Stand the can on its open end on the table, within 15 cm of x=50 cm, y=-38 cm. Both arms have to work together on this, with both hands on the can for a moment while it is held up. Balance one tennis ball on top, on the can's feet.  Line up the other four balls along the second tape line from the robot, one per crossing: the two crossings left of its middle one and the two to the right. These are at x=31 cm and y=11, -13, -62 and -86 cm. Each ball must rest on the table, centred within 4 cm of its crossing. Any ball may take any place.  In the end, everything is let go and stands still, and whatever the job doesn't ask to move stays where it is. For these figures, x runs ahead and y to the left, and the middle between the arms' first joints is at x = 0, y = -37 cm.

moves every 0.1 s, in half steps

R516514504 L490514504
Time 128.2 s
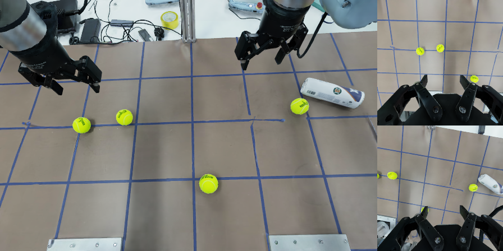C566 R542609339496600499598504521088 L429608321501600504600499505088

R530528507 L480528507
R564556516 L456556517
R591580522 L437582522
R619604529 L417610530
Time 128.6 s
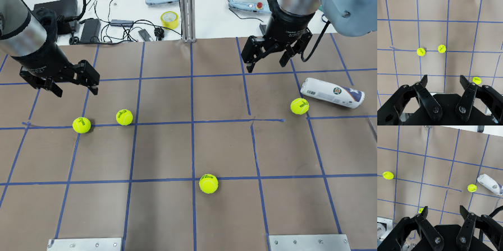C566 R548615340496600499598504521088 L425613323500600504600499505088

R637622532502500498500 L401630535498500500500
R649634534 L391644539
R657642536 L385650541496500500500
R661646536500500496500 L383654541
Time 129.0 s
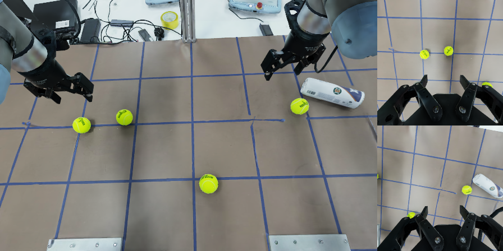C566 R566630345497600499598503521088 L412630328500600503600499505088

R663648536 L381656541
R663648536500500496500 L381658541496500500500
R663648536 L381658541
R659650536 L387658539
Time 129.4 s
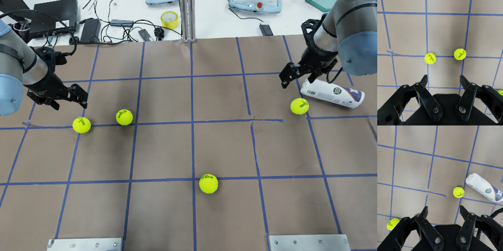C566 R585648350498600500598502521088 L398648333500600502600499505088

R655652534500500496500 L391658537
R635646529 L409646532498500500500
R615640525 L425634526
R582616516 L448610517
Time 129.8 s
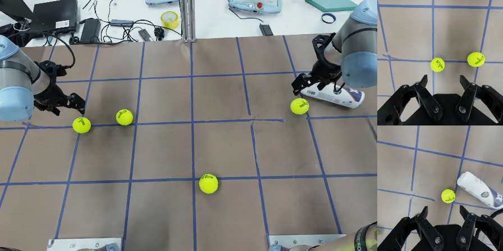C566 R602665354500600500598501521088 L387666337500600501600499505088

R556596509 L466588511
R534566505 L480560505
R518542502 L488536502
R510524500 L494520500
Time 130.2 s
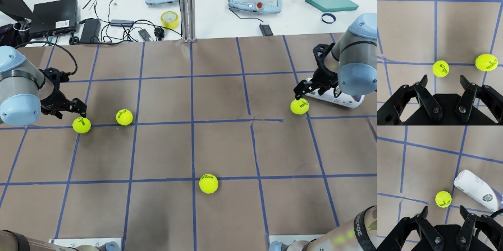C566 R607674355500600500598500521088 L384674338501600501600499505088

R504512500 L496510500
R502508498 L498506500
R502504498 L498504500
hold
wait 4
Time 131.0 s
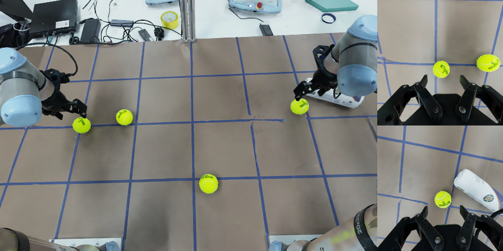C566 R607675355500600500598500521088 L383675338500600500600499505088

hold
R502520500 L496516498
R502538500 L492534498
R502570502 L492568498
R502596502 L492594498
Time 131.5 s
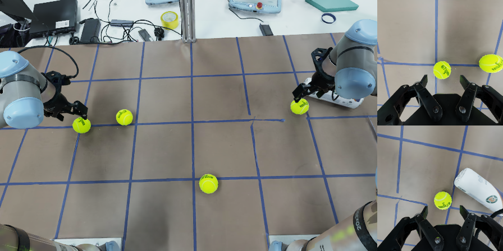C566 R608678355500600500598500521088 L383678338500600500600500505088

R500602502 L496600500
R500600500 L498598500
R500582500 L500582500
R500566500 L500566500
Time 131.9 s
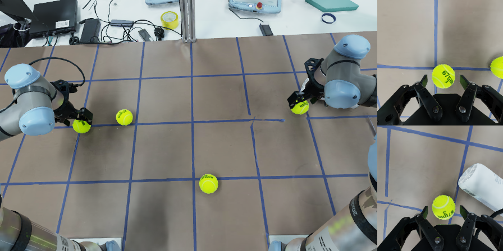C566 R608690355500600500598500521088 L382690338500600500600500505088

R500544500 L500544500
R500528500 L500528500
R500514500 L500514500
R500506500 L500506500
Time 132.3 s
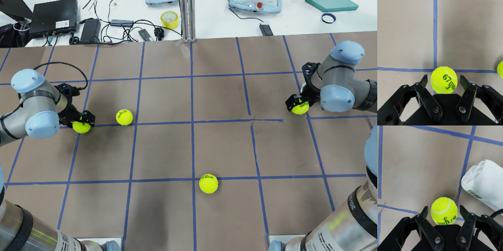C566 R608696355500600500598500521088 L382695338500600500600500505088

hold
hold
hold
R500500500502500500460 L500500500498500500460
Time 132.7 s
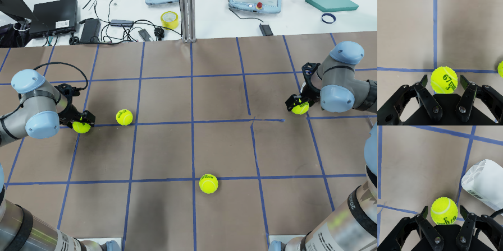C566 R608696355500600500598500521088 L382695338500600500600500505088

R498500500502500500460 L500500500498500500460
R498498500502500500460 L502500500498500500460
L500498502
R500476500500500500460 L500482502500500500460
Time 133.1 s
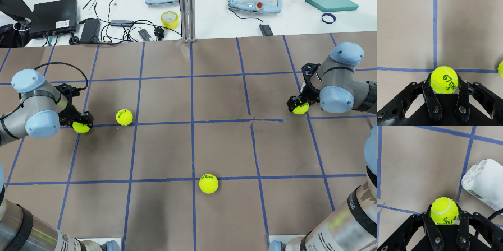C566 R608696355500600500598500521067 L382695338501600500600499505065

R500454500500500500460 L502466502500500500460
R505420472500500500460 L498436482500500502460
R509390448500500500460 L497408464502500502460
R517392398 L492406420
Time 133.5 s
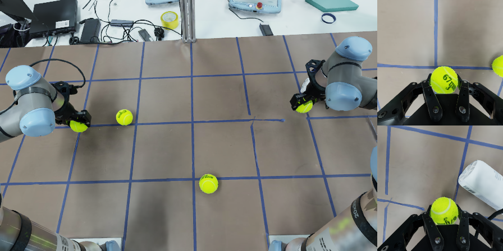C566 R608690353500600500598500521067 L382691337500600500600500505065

R522404353 L487412380
R527430319 L486434346
R529452297 L483452323
R530472285 L483472311
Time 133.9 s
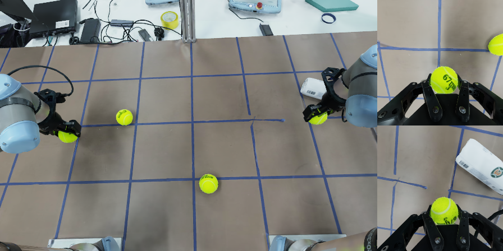C566 R612679332500600499598500521067 L380680319500600500600500505065

R530486281 L483486307
R532502279 L483504306
R530516279 L485518308
R527546299 L486542330
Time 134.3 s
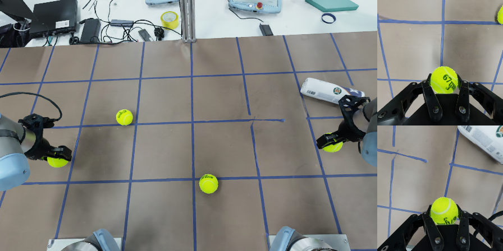C566 R616678305500600499598500521067 L377680296500600500600500505065

R525570319 L488564350
R515586366 L493576394
R510594408 L496580430
R505582448 L499570460
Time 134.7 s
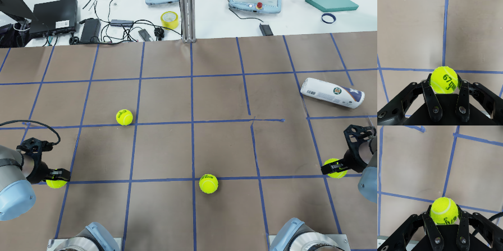C566 R618688287500600500598500521067 L376688281500600500600500505065

R501570472 L501560478
R500548486 L500540490
R500530494 L500524496
R500516498 L500512498
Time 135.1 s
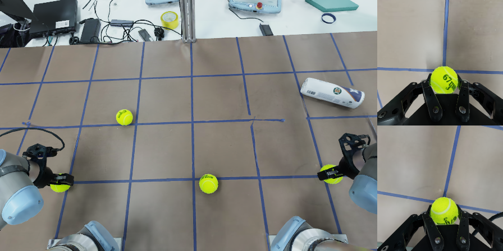C566 R619694284500600500598500521067 L376694279500600500600500505065

R500506500 L500506500
hold
hold
hold
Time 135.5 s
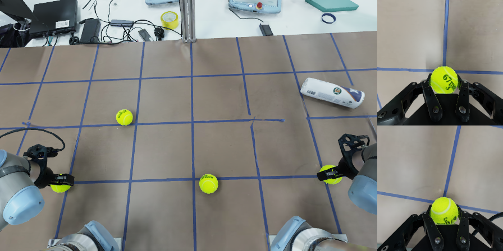C566 R619695284500600500598500521067 L376695279500600500600500505065

hold
R500500500502500500521 L500500500500500500523
R500500500502500500521 L500498500500500500523
R500478500500500500521 L500480500500500500523
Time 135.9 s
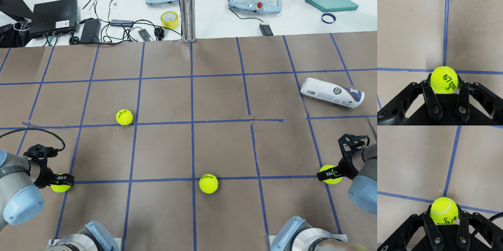C566 R619695284500600500598500521067 L376695279500600500600500505065

R500458500500500500521 L500460500500500500523
R502414506500496500521 L502418504500500500522
R504376512500494498507 L504382508500500500506
R517360552500482498500 L527366539
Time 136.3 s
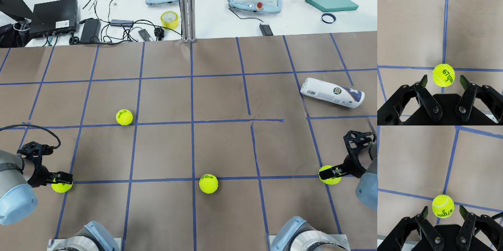C566 R619687285500600500597500522087 L376687280500600500600500505088

R530356589500470498500 L552360569
R545378631500456500500 L581382604
R554400663500446500500 L603404631
R561428686500438500500 L616434649
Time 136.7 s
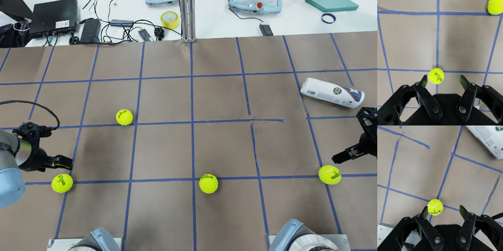C566 R623672299500600500593500538087 L384672291500600500600500505088

R565450700500432500500 L626456659
R567466708500428500500 L630474665
R569478712500424500500 L634484669
R569484712500424500500 L636492670
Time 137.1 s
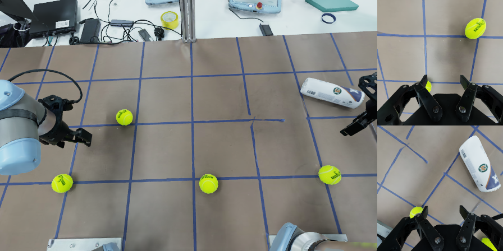C566 R631667320500600500580500560087 L397668308500600500600500505088

R569486712500424500500 L636494672
R569492712500428500500 L634500669
R567496710500432500500 L632506667
R561510690500442500500 L618520649
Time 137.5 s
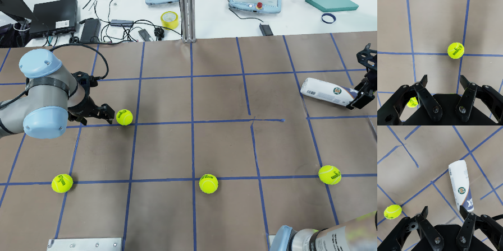C566 R640665348500600500555500583087 L415668331500600500600500505088

R554524669500452500500 L605532631
R539536625500464500500 L578542596
R528544587500474500500 L554546565
R517536552500484500500 L533536541
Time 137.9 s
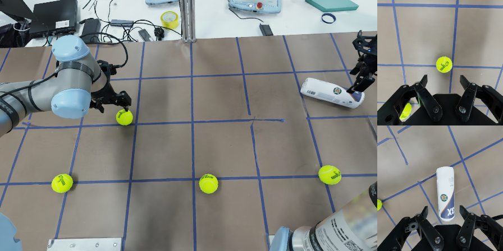C566 R645669365500600500541500591087 L425673343500600500600500505088

R509526528500490500500 L519524523
R506516516 L510514512
R502508508 L506506506
R502504506 L504502504
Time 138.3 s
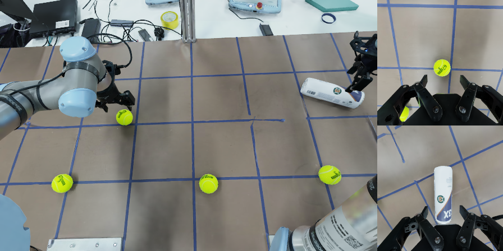C566 R646671367499600500538501593087 L426675345500600500600500505088

R500500504
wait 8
R504522500 L496520502
R506544500 L494538504
R508580500 L494572504
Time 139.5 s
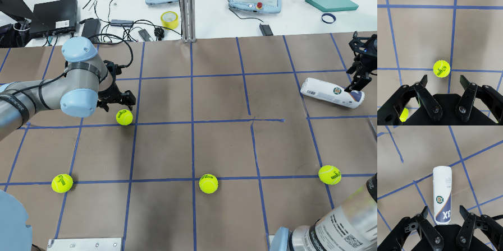C566 R646673368500600500537500593087 L427677346500600500600500505088

R506612498 L494600502
R506620498 L496606502
R504620496 L498604500
R502600496 L498586498
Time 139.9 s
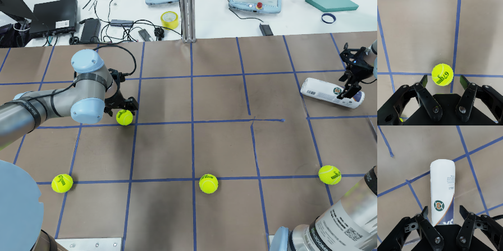C566 R647686368500600500537500593087 L426688346500600500600500505088

R500580496 L498570498
R500554496 L498548498
R500534498 L498530498
R500520498 L498518498
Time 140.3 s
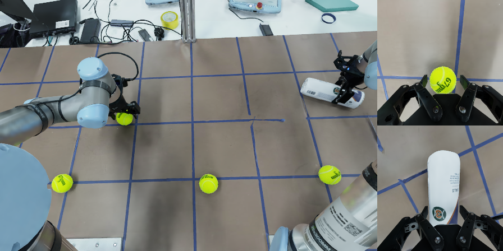C566 R647694368500600500537500593087 L426695346500600500600500505088

R500510498 L498510498
R500506498 L500504498
R500504496
R500502496
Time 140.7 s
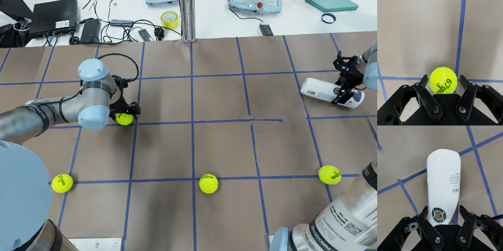C566 R647694368500600500537500593087 L426696346500600500600500505088

R500502496
hold
R500502498500502500460 L500498500500500500460
R500500498500502500460 L500498500500500500460
R500500498500502500460 L500498500500500500460
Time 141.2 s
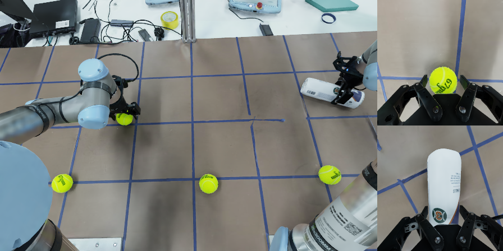C566 R647695368500600500537500593084 L426696346500600500600500505083

hold
R500478498500502500460 L500486500500500500460
R500456498500500500460 L500476500500500500460
R488408496504502502460 L500454496500500500460
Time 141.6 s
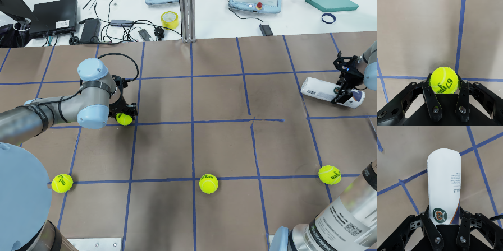C566 R647693368499600499538501593074 L426695346500600500600500505066

R476366495510504504460 L500434492500500500460
R438342486516508510490 L505420468
R405332478522512517490 L507412442
R361352462527516523490 L514422412
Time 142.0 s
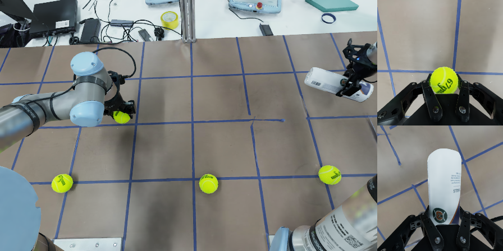C566 R641676366496600505541497591074 L427686343500600500600500505066

R329374454531518527490 L517434386
R303406447535520531490 L521452369
R289430445537520533490 L522466359
R279454440539522537490 L524480351
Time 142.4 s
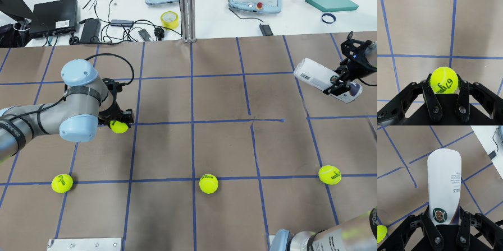C566 R622664361487598518548491587074 L428679330500600500600500505066

R275468440539522539490 L524488349
R272478438539522543490 L524496349
R272482438539522545490 L524500347
R270484436539522547490 L524506349
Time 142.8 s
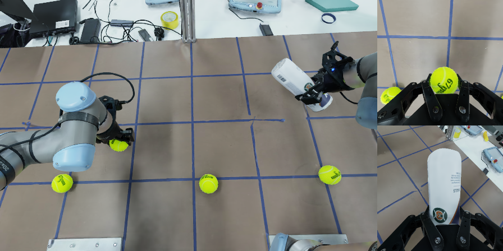C566 R595661355474590535558485580074 L431678312500600500600500505066

R270484436539522549490 L524512349
R270484434539520551490 L524526353
R270484434539518551490 L522538357
R270484432537518551490 L519554378
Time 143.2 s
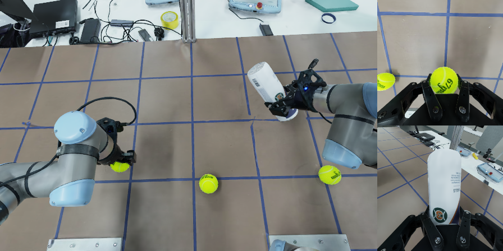C566 R568659348461576552568486572074 L434679294500600500600500505066

R270484430535516551490 L515568398
R270486430533514549490 L512572428
R270484428531512549490 L507572452
R272484428529510547490 L505562472
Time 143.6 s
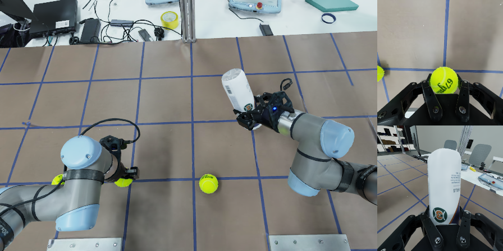C566 R536657340451556566576491564074 L436688282500600500600500505066

R274486428527508545490 L502554484
R292486435523506539490 L500542492
R309488439519506533490 L500532496
R347490452515504524490 L500522498
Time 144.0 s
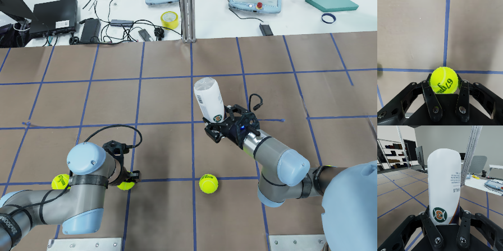C566 R511656332445541573579497561074 L436694281500600500600500505066

R379492461510504518490 L500514498
R421494474506502512490 L500508498
R452496485504500508490 L500504498
R474498491
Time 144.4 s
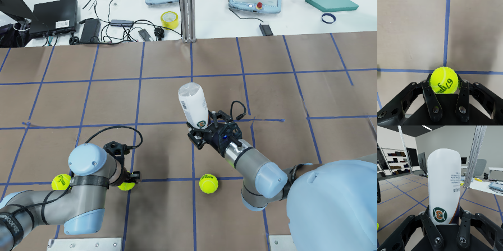C566 R500655328443535575580500560074 L436695281500600500600500505066

R486498498
R494498500
hold
hold
hold
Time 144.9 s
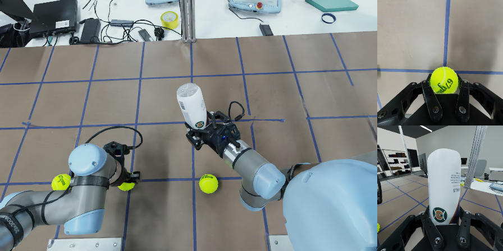C566 R499655328443534575580500561074 L436695280500600500600500505066

L500500500500500500522
L500500500500500500522
L500480502500500500522
L500460502500500500522
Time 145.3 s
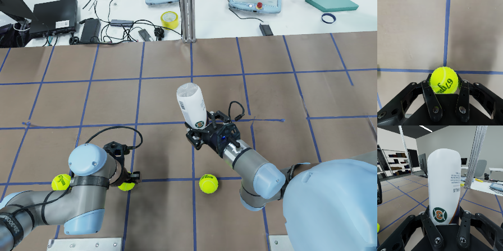C566 R499655328443534575579500561074 L436695280500600500600500505066

L502416504500502500522
L504378506500504498505
L523348523496516496500
L541328539494524494500
